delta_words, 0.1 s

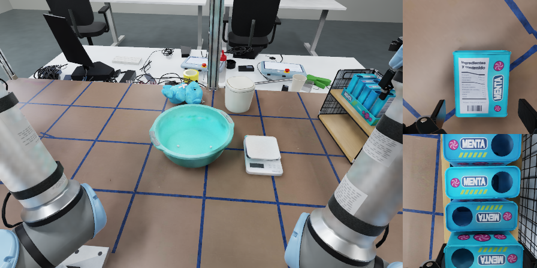R 656 414 651, -1 100 1, 100 1 7, 81. L -702 608 598, 0 100 1, 70 -1 71, 87. Camera 674, 1 67 74, 100 -1 0

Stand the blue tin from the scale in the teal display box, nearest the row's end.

R down 18 tipaway 0 close 40 L right 0 tipaway 0 open 1
